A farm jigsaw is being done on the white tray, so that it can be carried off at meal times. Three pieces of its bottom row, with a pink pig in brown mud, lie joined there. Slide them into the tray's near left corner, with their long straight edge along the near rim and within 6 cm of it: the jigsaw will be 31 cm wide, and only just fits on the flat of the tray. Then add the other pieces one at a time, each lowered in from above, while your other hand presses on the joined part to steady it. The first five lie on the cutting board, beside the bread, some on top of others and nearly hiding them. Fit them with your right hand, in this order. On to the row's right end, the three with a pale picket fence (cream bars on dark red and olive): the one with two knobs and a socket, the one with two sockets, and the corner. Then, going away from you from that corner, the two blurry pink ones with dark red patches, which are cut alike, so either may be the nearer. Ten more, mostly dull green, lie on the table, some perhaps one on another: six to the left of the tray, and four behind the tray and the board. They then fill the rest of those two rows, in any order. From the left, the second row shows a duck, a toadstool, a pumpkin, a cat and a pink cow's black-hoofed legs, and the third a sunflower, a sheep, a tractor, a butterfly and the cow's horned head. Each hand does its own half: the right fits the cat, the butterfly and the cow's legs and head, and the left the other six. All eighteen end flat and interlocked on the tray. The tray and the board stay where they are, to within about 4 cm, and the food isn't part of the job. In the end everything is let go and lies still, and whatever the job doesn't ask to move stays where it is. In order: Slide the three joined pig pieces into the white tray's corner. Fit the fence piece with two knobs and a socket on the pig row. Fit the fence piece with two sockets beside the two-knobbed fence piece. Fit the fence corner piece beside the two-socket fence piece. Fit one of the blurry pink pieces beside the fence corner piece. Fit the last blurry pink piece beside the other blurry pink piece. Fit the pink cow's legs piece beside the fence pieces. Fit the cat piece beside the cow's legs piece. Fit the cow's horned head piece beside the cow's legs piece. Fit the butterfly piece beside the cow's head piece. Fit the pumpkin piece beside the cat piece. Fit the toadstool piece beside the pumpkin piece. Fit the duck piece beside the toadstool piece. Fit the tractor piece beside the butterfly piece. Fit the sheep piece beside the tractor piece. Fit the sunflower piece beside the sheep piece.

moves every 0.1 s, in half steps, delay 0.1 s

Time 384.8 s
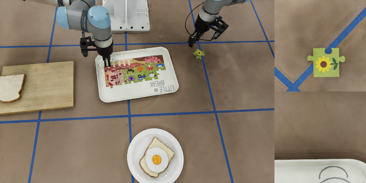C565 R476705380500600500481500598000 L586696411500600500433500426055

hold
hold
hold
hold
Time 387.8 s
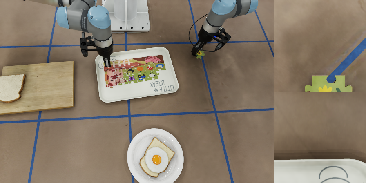C565 R476705380500600500481500598000 L593707404500600500433500426055

hold
L500502500500502500494
L500500500500500500494
L500500500500502500494
hold
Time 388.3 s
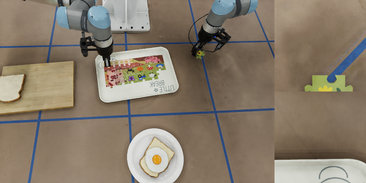C565 R476705380500600500481500598000 L593707405500600500433500426053

L500500500500500500494
L500500500500500500495
L500500500500500500495
L500500500500500500495
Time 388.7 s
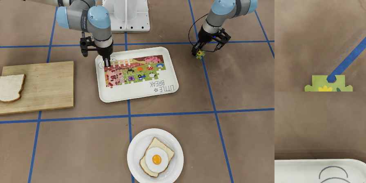C565 R476705380500600500481500598000 L593707405500600500432500426047

L502500501500500500493
L502500501500500500494
L502500501500500500494
hold
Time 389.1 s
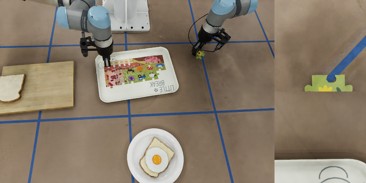C565 R476705380500600500481500598000 L593707404500600500432500426045

L502500501500500500488
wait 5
L502490501
L502480501
L500460500500514500490
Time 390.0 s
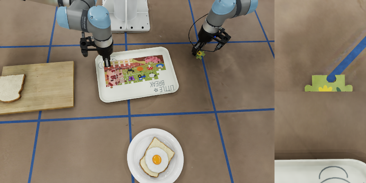C565 R476705380500600500481500598000 L593707405500600500432500426045

L498444499500532500490
L498430499500546500490
L498422499500556500490
L499418497500562500490
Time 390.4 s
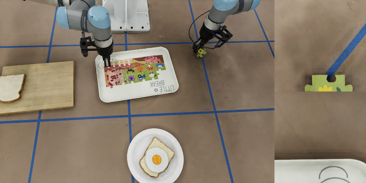C565 R476705380500600500481500598000 L593701405500600500425500434045

L499416497500564500490
L501416498500566500490
L500416500500566500490
L500436500500586500490
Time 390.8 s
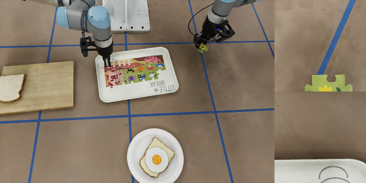C565 R476705380500600500481500598000 L593692405500600500410500456045

L498456499500606500490
L498474499500624500490
L499486497500636500490
L499492497500606500490
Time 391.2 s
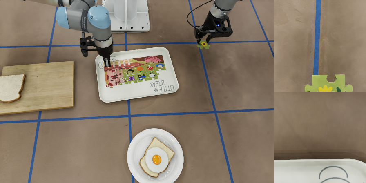C565 R476705380500600500481500598000 L593686405500600500400500495045

L499494497500574500490
L501496498500542500490
L498496499500520500490
L498498499500508500490
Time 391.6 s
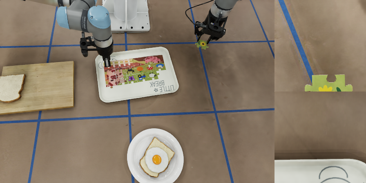C565 R476705380500600500481500598000 L593685405500600500405500531045

hold
hold
hold
hold
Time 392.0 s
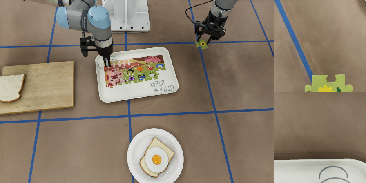C565 R476705380500600500481500598000 L593685405501600500406501534045

L497500497499502502490
L491506492499508502490
L482514481500516500490
L472526470500528500490
L460536456500540500490
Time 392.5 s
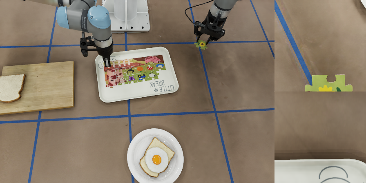C565 R476705380500600500481500598000 L592685404500600500407500537045

L448542445500552500490
L435546433500562500490
L424548424501570498490
L414548417501574498490
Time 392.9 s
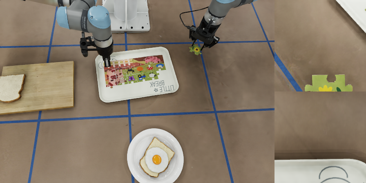C565 R476705380500600500481500598000 L586690397500600500416500554045

L407544412501578498490
L403538408501580498490
L401532407500580500490
L400526409500578500490
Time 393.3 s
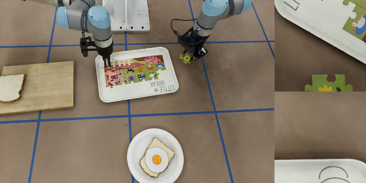C565 R476705380500600500481500598000 L575695387500600500438500578045

L405520413500572500490
L412514421500566500490
L422508429501558498490
L436504442501546498490
